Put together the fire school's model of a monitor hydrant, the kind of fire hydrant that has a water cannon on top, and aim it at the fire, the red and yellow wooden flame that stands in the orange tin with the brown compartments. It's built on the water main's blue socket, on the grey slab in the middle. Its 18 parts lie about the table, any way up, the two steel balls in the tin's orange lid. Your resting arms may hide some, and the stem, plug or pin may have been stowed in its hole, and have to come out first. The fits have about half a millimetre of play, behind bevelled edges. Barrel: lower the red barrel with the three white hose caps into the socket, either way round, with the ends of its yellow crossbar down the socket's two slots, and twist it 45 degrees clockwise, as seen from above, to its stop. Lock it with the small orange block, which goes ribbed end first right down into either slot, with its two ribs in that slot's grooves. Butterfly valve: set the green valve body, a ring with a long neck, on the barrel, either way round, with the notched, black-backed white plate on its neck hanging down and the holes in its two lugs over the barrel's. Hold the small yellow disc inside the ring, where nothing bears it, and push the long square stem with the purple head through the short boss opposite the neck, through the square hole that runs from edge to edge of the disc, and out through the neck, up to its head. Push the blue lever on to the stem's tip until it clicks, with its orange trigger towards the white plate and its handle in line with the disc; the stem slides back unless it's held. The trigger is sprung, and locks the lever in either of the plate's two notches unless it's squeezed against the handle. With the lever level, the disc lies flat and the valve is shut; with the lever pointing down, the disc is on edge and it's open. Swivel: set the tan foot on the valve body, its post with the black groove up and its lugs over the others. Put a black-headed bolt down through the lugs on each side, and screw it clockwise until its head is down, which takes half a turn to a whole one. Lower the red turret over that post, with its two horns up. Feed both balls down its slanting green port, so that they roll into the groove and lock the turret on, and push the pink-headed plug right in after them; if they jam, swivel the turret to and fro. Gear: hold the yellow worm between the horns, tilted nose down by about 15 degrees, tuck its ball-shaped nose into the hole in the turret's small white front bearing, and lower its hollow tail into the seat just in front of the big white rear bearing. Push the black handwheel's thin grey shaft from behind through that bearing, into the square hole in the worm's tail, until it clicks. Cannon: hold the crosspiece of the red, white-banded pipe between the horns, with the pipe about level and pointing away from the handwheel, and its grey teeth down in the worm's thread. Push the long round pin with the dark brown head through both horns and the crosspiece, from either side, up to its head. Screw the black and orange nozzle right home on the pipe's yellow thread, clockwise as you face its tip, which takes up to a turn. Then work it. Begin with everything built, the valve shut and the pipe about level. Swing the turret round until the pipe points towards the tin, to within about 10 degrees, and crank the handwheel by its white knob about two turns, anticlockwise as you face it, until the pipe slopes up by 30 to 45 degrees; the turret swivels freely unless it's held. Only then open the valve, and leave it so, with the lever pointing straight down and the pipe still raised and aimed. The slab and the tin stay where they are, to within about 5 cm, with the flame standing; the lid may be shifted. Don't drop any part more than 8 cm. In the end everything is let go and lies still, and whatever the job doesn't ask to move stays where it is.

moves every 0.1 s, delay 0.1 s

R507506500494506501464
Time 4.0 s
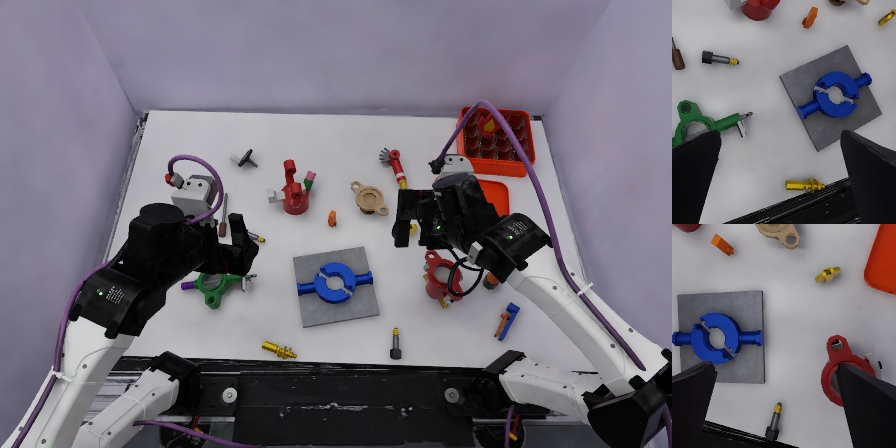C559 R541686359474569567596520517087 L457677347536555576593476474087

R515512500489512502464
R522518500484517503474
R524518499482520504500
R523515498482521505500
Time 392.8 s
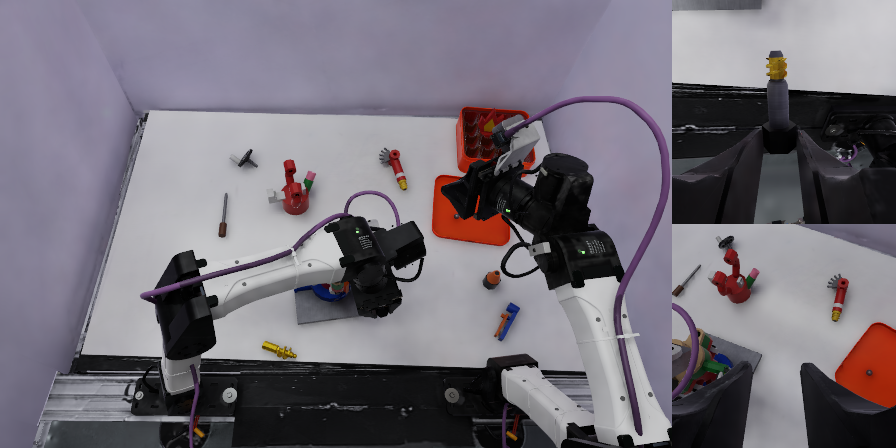C559 R552658366445532577583515554034 L524705327518597516595478523023

L482459511479488481490
L481459510478489481490
L480460512478489481490
L480459513477490481490
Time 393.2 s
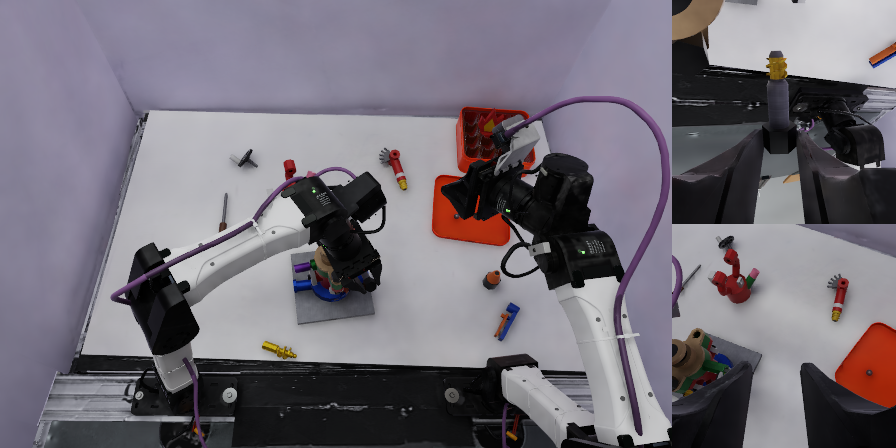C559 R552658366445532577583515554034 L517695337533594502584469545023

L480457514477491481490
L480454515478491481490
L482456516478492481490
L482462517477493482490
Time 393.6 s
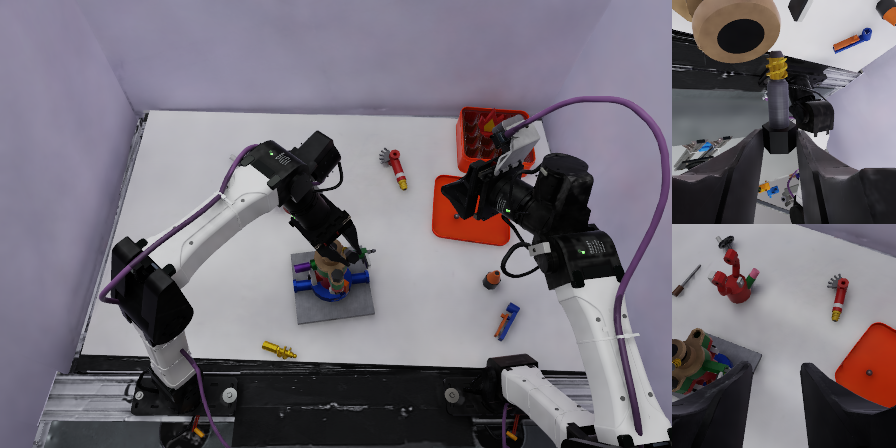C559 R552658366445532577583515554034 L508686346548587491570468563023

L489475507481497487490
L490479508480497487490
L489478509479496486490
L488477515477493484490
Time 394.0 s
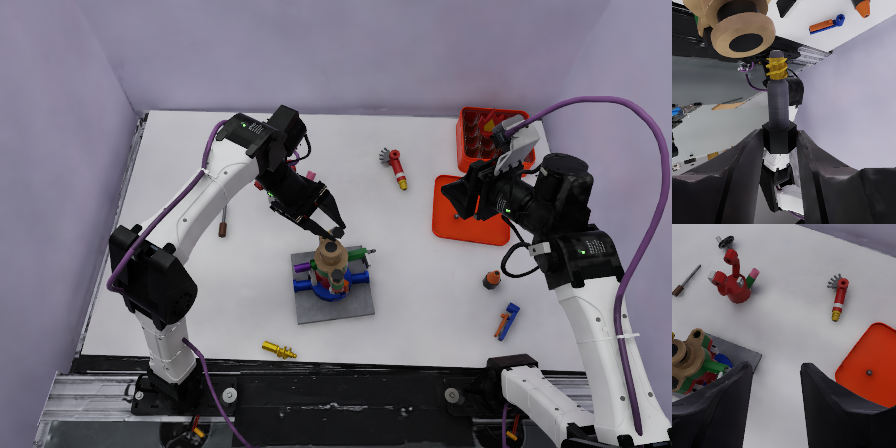C559 R552658366445532577583515554034 L502681354558580482561474575023

L486481521475490485490
L490489517475490485490
L497494513475490485490
L503504508477491485490
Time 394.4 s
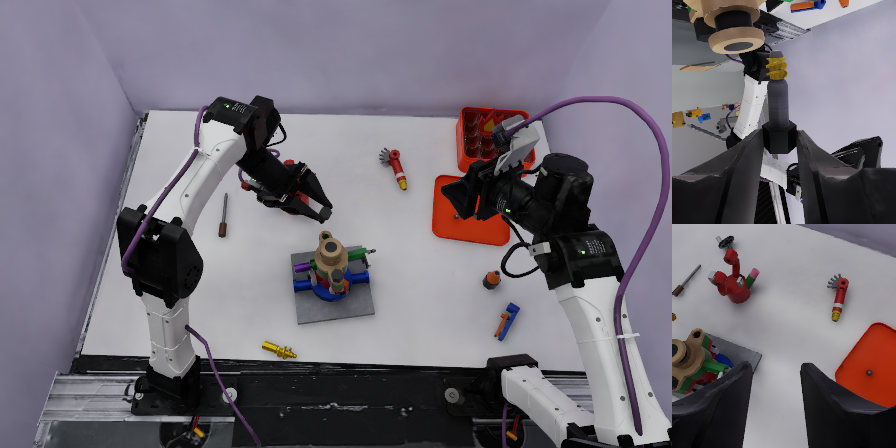C559 R552658366445532577583515554034 L496680363567569474549484586023

L506511504480491487490
L508516504482492489490
L509510505488493490490
L508506506493495491490
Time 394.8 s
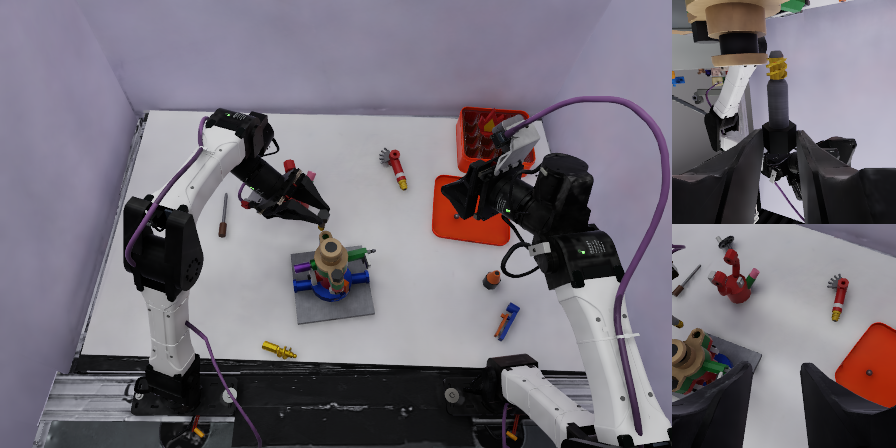C559 R552658366445532577583515554034 L496687364574559468542497591023

L507504504495496492490
L506504503496497493490
L506503502496497494490
L505503501496498494490
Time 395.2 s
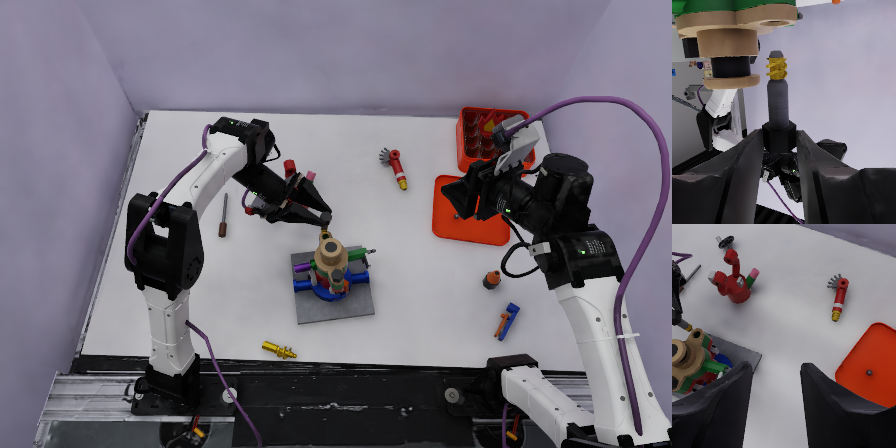C559 R552658366445532577583515554034 L497691366576557469539498592023

L505503501496498494490
L505503500495498494490
L505503500495498494490
L505499500495498494490
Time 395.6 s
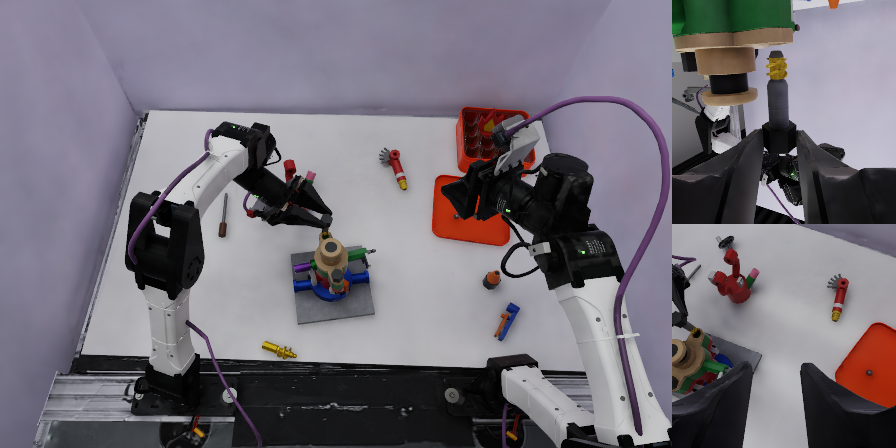C559 R552658366445532577583515554034 L497693366576557469539498592023

L504496499496498495490
L504494499496498495490
L504494498496498495490
L504494498496499495490
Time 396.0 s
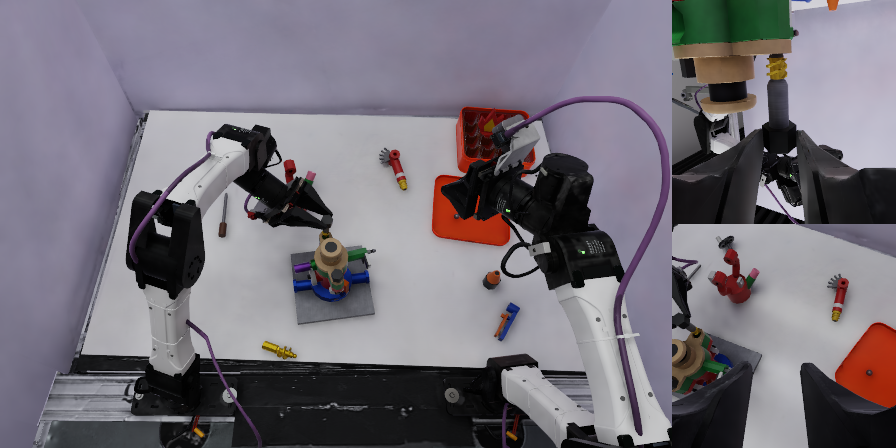C559 R552658366445532577583515554034 L497695366577556469538498592023

L503494498496499495490
L503493499497499496490
L502495499497499497490
L501497499
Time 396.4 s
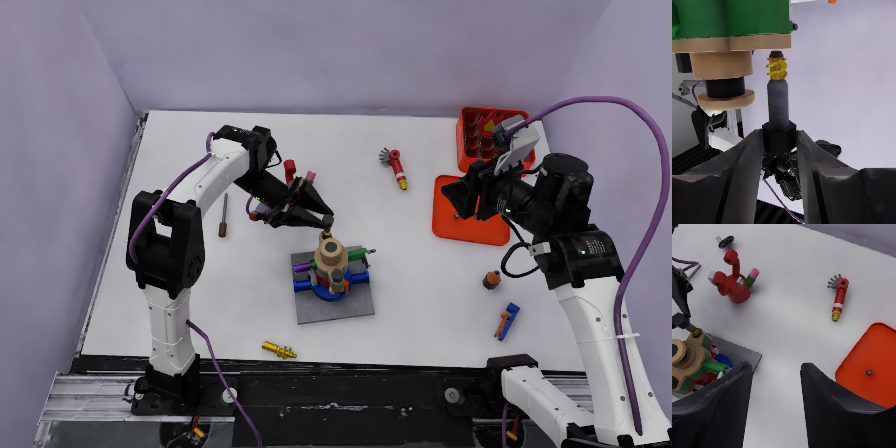C559 R552658366445532577583515554034 L498694366579553469538499593023

L501498499
hold
hold
hold
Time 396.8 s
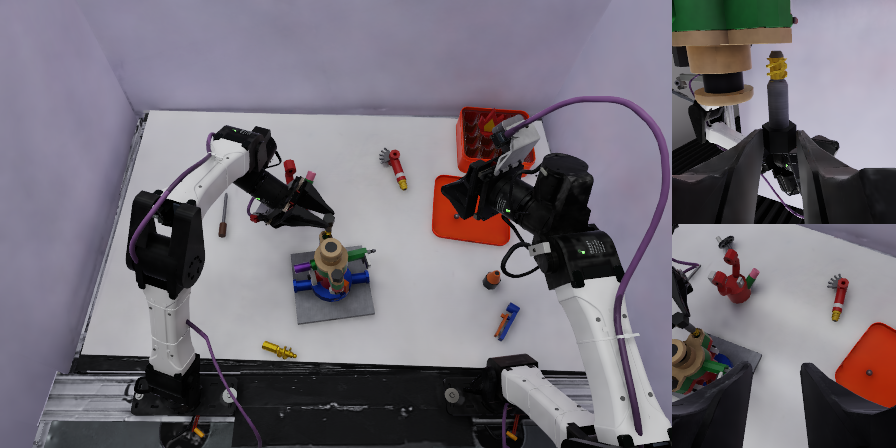C559 R552658366445532577583515554034 L498693366580551468537500593023

hold
L497499499500495499490
L494498499500490499490
L493496499500488498490
L496490502504491499490
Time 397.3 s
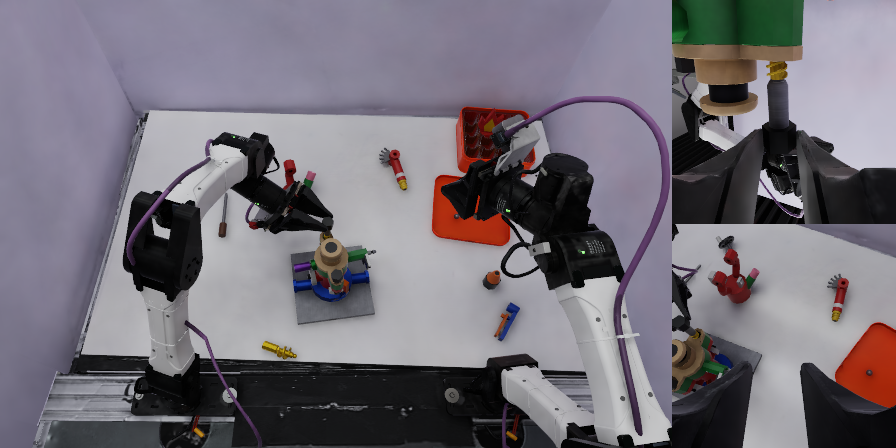C559 R552658366445532577583515554034 L497695365582550470532503595023

L500490503505495500490
L501492504504498500490
L500494502504499500490
L500494500504500500490
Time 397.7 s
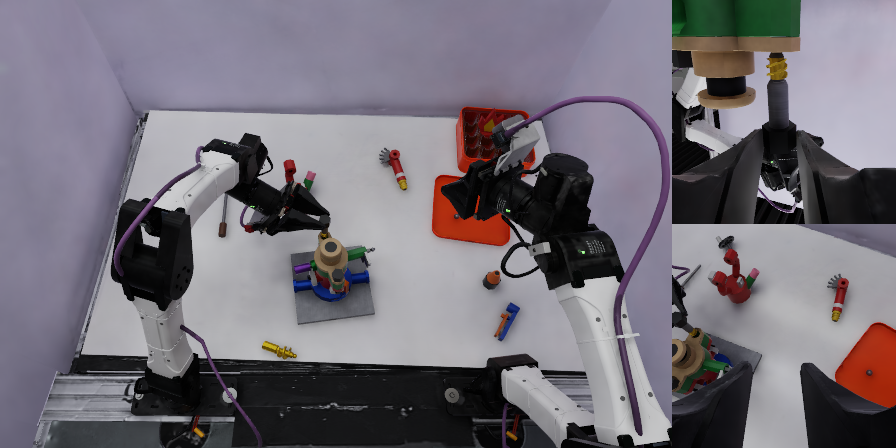C559 R552658366445532577583515554034 L496694366583549476526503596023

L500494500504500500490
L500494499504500500490
L499497500
hold
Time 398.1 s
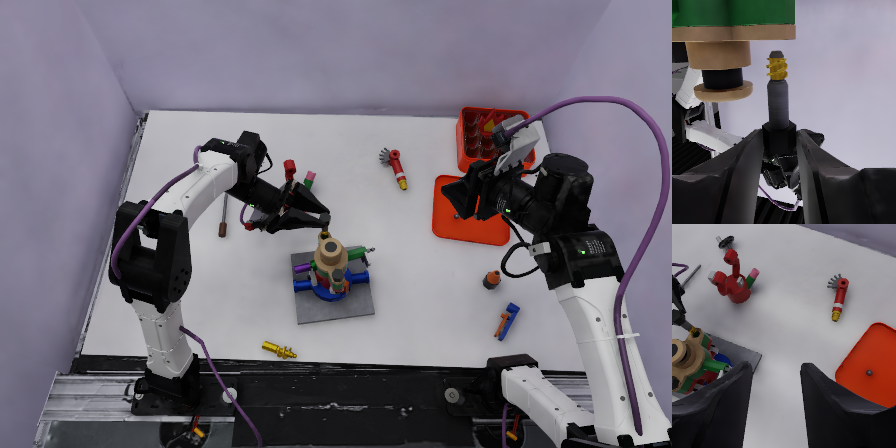C559 R552658366445532577583515554034 L496692366584549477526500597023

L499503500
L500504500
L500504500
L500503500
L500503500
L500503500
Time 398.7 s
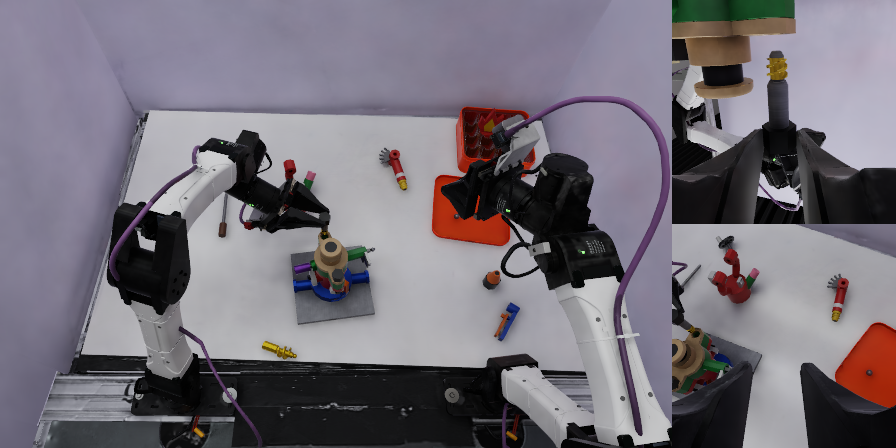C559 R552658366445532577583515554034 L496692366584550478526499597023

L500502500
hold
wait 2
L500502500499498499490
L500504500499496497490
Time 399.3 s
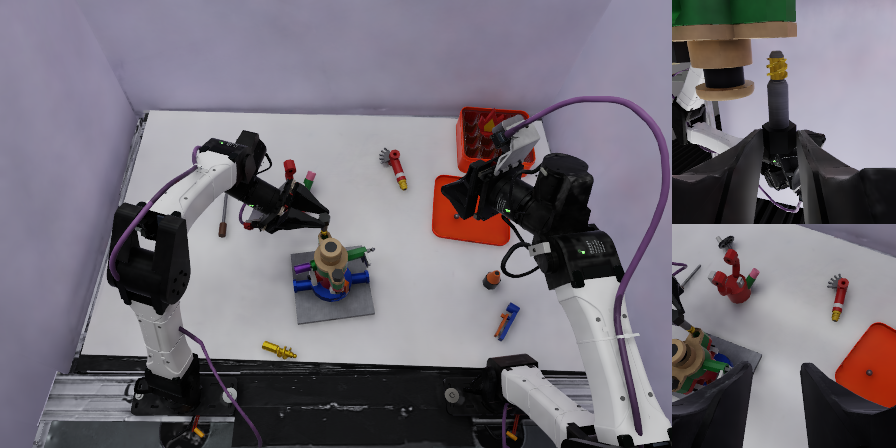C559 R552658366445532577583515554034 L496692366584550478526500597023

L500505500499496498490
L500499501501497497490
L500496502
L500498501501499499490
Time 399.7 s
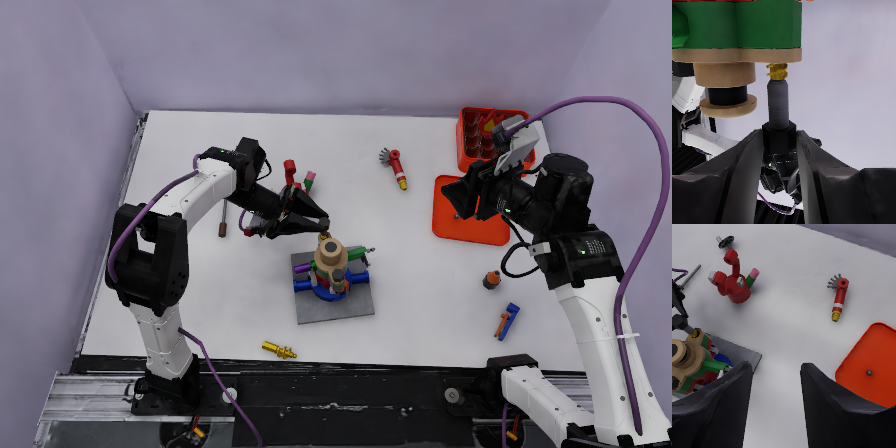C559 R552658366445532577583515554034 L496696366584550479523501597023

L500498500
L500498501
L499501501
L499504501
L500504501
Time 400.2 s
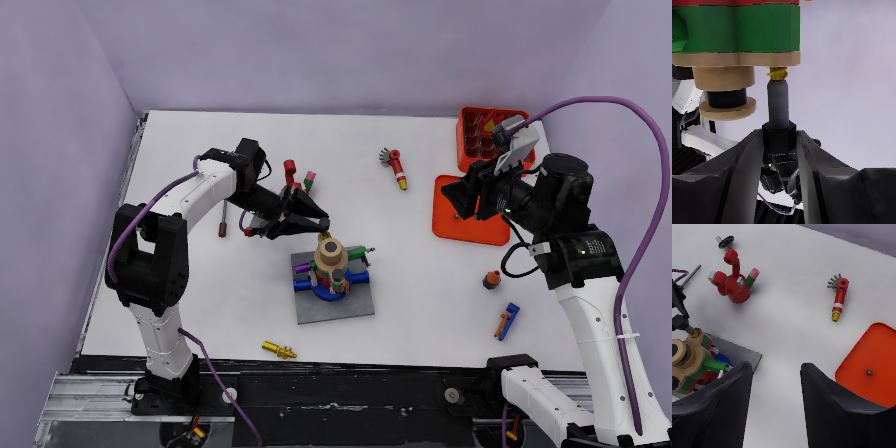C559 R552658366445532577583515554034 L496696366584549479523501597023

L500505500
L500506500
L499505500
L499503500
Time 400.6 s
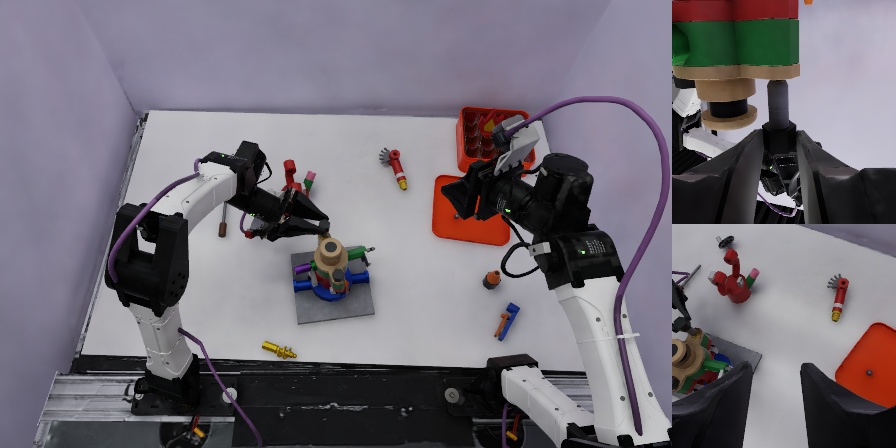C559 R552658366445532577583515554034 L496698365585549480523500597023

hold
hold
hold
hold
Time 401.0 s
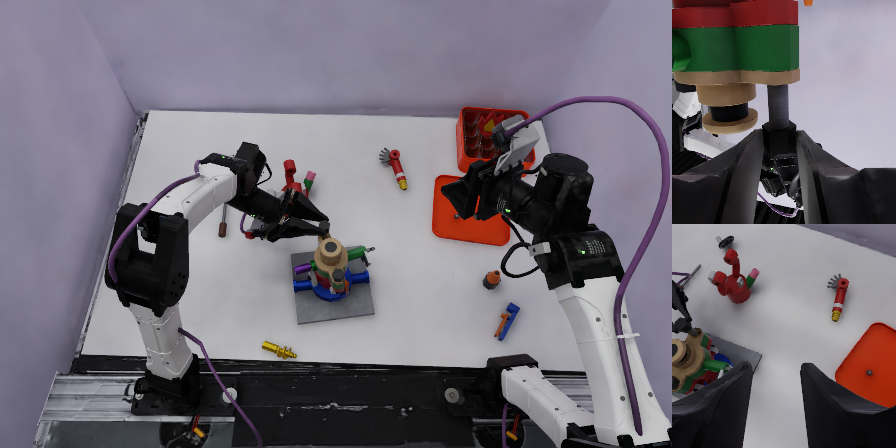C559 R552658366445532577583515554034 L496699365585549480523500597023

L499502501499499500490
L499505502500498499490
L499508502
L500509502
L500508502
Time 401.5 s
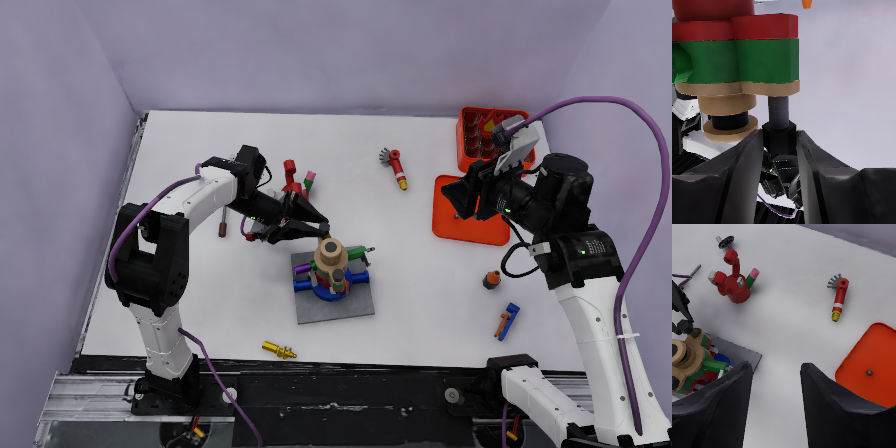C559 R552658366445532577583515554034 L496701365585549481522500598023

L500509502
L500511501
L499513501499499501490
L499513501
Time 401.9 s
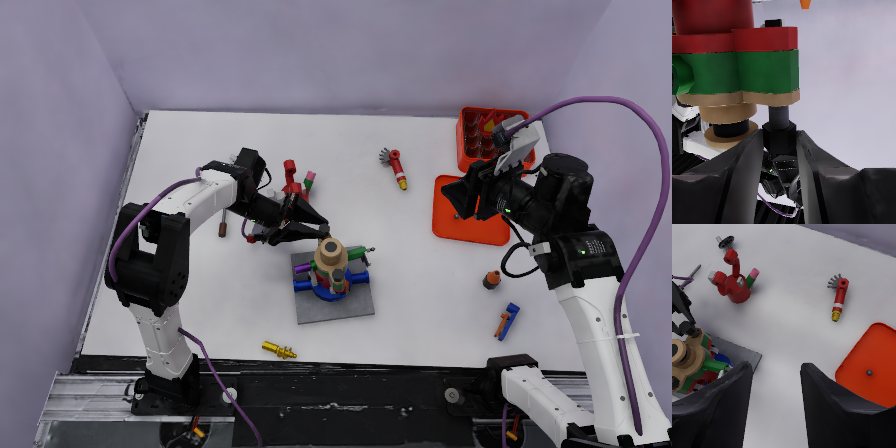C559 R552658366445532577583515554034 L496702366586548482522499598023

L498516500499499504490
L498519500499499505490
L497520500499500505490
L497520500499500506490
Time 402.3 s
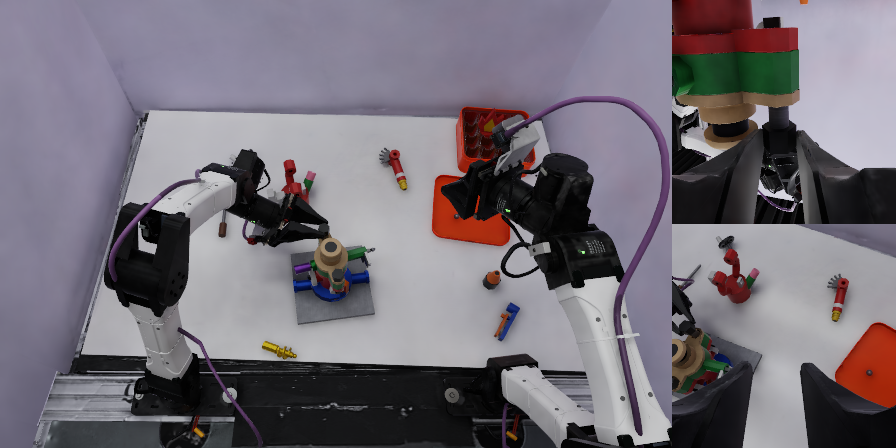C559 R552658366445532577583515554034 L496702366587546482521499598023

L497519501499500506490
L499512501499500503490
L500507501499500501490
L500507501
